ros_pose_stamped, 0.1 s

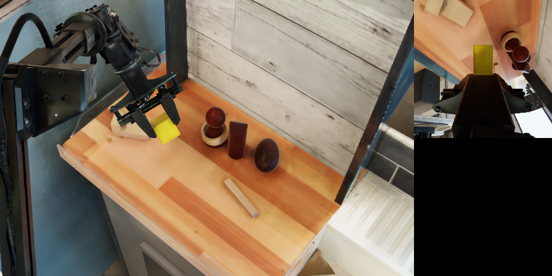R 320 180 97, 5 -53 -84, 91 -33 26, 29. Camera 38 -166 672, 43 40 -81, 68 -74 0
pose: {position: {x: 0.3202, y: 0.1800, z: 0.0968}, orientation: {x: 0.805, y: 0.524, z: -0.131, w: 0.247}}
gripper: {position: 0.0293}

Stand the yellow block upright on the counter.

pose: {position: {x: 0.3203, y: 0.1719, z: 0.0903}, orientation: {x: 0.752, y: 0.561, z: -0.178, w: 0.296}}
gripper: {position: 0.0000}
